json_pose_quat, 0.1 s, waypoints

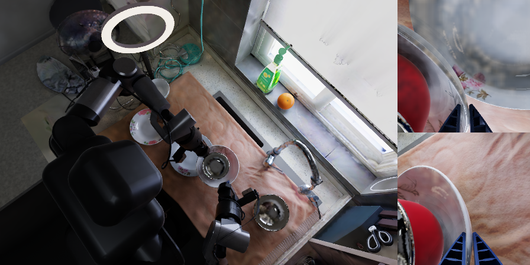R 326 -185 82, 52 43 -74, -9 -84 -54, 7. L 349 -14 82, 23 -30 -92, 9 95 -29, 8. Camera 167 -181 1129, 19 23 -96, 78 -63 0
{"right": {"position": [0.326, -0.185, 0.082], "rotation": [0.261, -0.925, 0.116, -0.248], "gripper": 0.007}, "left": {"position": [0.349, -0.014, 0.082], "rotation": [0.123, 0.026, 0.980, -0.151], "gripper": 0.008}}

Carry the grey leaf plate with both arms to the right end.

{"right": {"position": [0.312, -0.196, 0.080], "rotation": [0.264, -0.929, 0.102, -0.240], "gripper": 0.000}, "left": {"position": [0.339, -0.030, 0.082], "rotation": [0.122, 0.016, 0.981, -0.151], "gripper": 0.000}}
